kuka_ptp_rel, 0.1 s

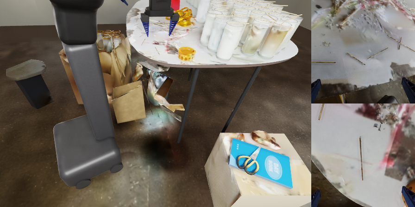R joints -100 -79 86 -131 82 -72 90, 279 -184 90, 2 9 -100, 97 -26 0, 103. L joints 29 61 35 -123 112 63 116, 298 290 118, 49 -64 -59, -54 -75 38, 103. Camera -124 -853 387, 38 62 -69, 87 -48 5

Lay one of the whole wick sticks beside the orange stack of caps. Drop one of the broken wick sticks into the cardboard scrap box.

L: PTP_REL {A1 -6.09, A2 1.70, A3 -5.54, A4 1.40, A5 -1.83, A6 1.68, A7 -2.62}
